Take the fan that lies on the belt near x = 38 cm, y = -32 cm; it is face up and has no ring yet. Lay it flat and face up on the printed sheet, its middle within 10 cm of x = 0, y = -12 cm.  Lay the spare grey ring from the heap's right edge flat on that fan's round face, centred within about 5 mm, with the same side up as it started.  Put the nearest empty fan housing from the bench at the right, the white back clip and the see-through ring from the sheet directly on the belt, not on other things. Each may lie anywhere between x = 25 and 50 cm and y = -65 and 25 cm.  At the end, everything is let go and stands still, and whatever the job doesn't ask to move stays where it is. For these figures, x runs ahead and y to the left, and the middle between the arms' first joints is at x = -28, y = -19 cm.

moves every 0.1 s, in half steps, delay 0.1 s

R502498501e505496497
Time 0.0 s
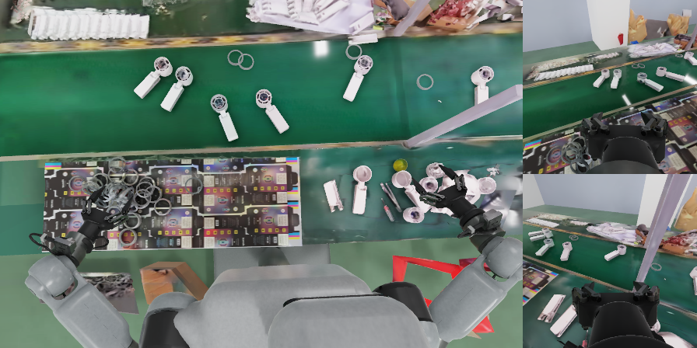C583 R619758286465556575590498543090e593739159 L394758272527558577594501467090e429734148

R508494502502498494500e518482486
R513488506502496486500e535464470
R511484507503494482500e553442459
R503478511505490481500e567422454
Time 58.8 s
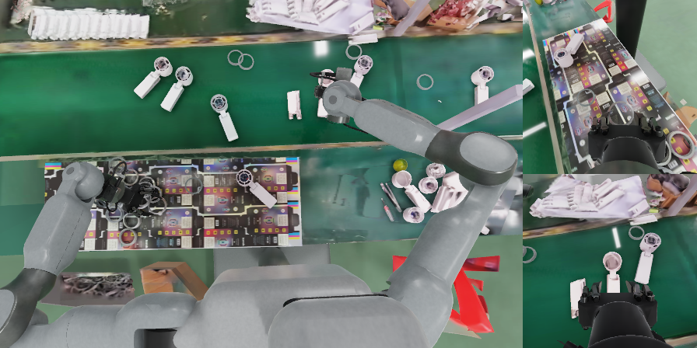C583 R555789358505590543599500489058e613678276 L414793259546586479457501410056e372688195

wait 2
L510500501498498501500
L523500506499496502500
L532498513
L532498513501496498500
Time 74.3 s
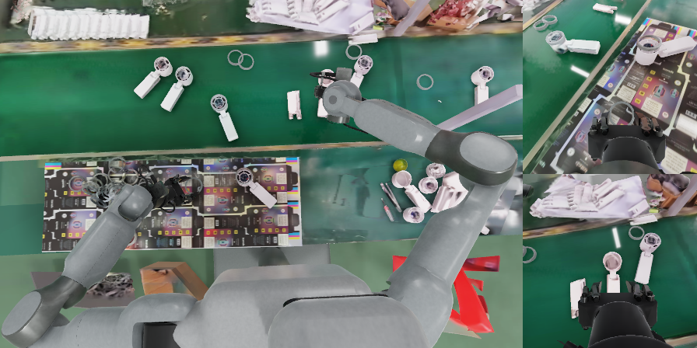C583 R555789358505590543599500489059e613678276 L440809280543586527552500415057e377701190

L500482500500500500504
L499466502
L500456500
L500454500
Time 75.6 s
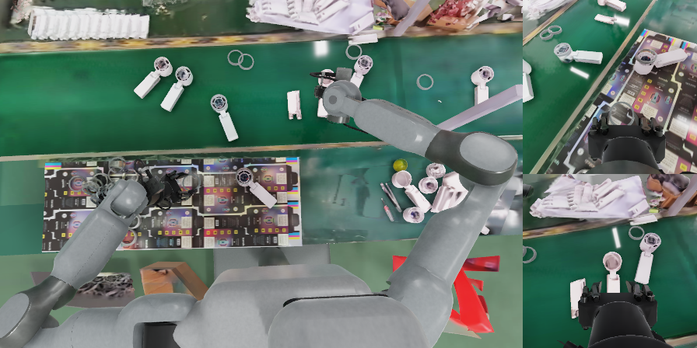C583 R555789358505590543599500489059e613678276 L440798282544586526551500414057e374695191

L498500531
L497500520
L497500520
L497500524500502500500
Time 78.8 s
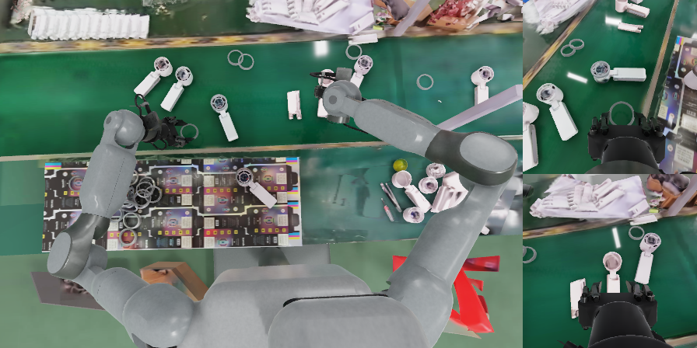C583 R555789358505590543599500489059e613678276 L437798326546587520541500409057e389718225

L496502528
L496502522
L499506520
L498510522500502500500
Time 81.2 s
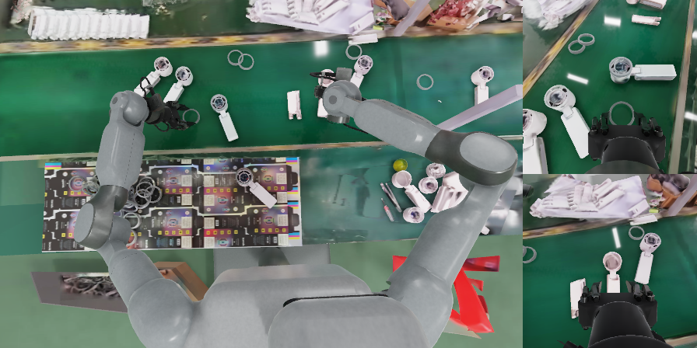C583 R555789358505590543599500489059e613678276 L436809342547586519539500408057e402721242

L499510504
L499508502
L499504502500502500524
L499500502500502500524
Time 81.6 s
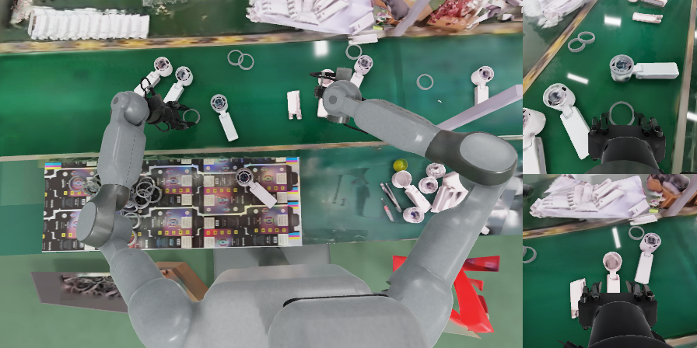C583 R555789358505590543599500489059e613678276 L436810342547586519538500408059e403721243

L500500500500500500518
hold
hold
hold
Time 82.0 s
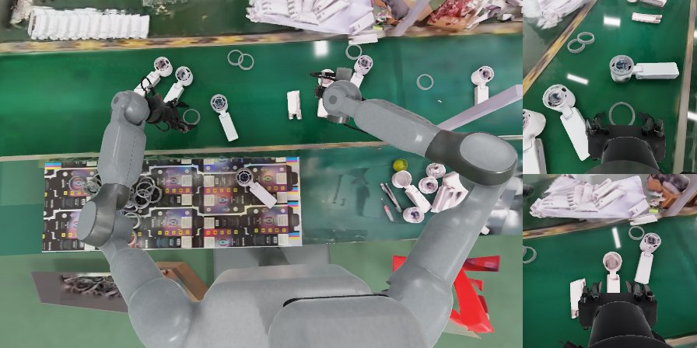C583 R555789358505590543599500489059e613678276 L436810343547586519538500408080e402721243

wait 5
L500474500
L500448500
L496424501
L492416500
L486424498
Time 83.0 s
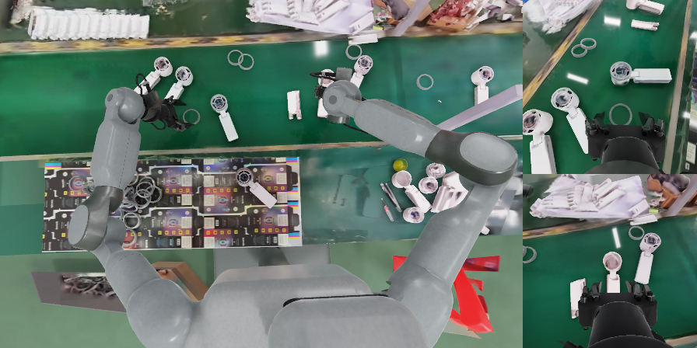C583 R555789358505590543599500489059e613678276 L435800342546587519539499408080e399719241

L487436496
L494466498
L499486502
hold
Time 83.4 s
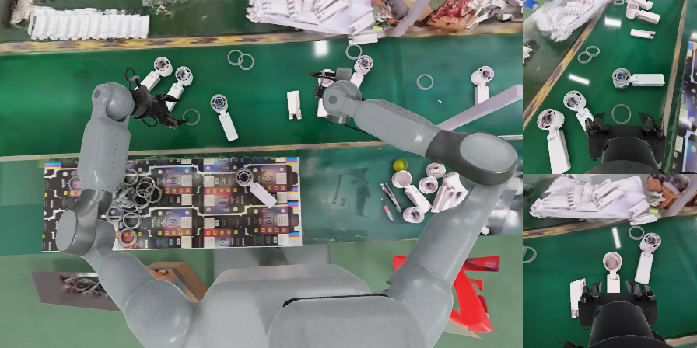C583 R555789358505590543599500489059e613678276 L432791341546586520539500408080e394715239

hold
hold
hold
hold
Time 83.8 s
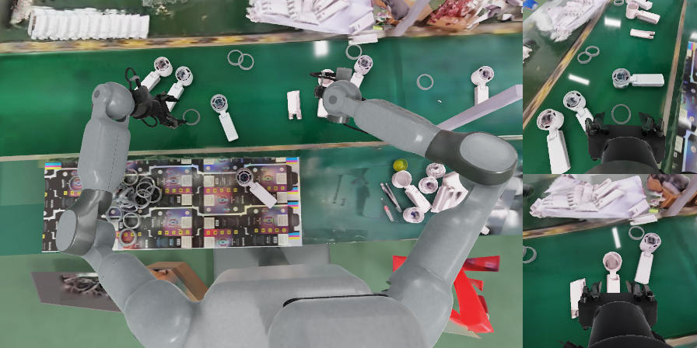C583 R555789358505590543599500489059e613678276 L432790341546586519538500408080e394715239

hold
hold
hold
hold
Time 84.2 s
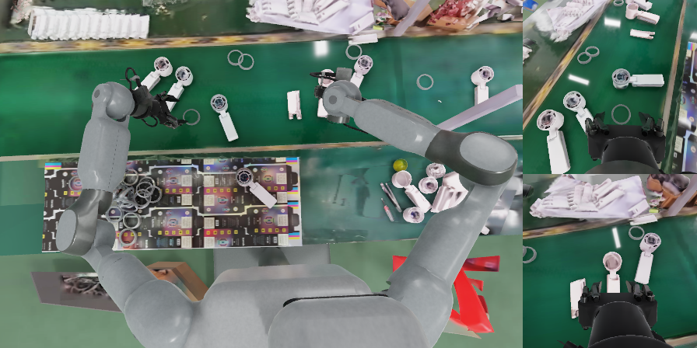C583 R555789358505590543599500489059e613678276 L433790341547586519538500408080e394715239

hold
hold
hold
hold
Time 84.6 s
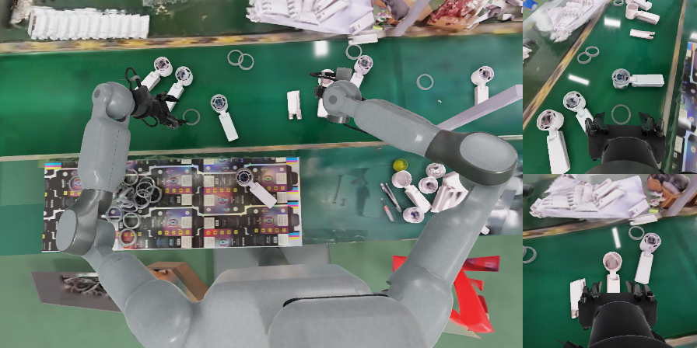C583 R555789358505590543599500489059e613678276 L433790341547586519538500408080e395715239

done
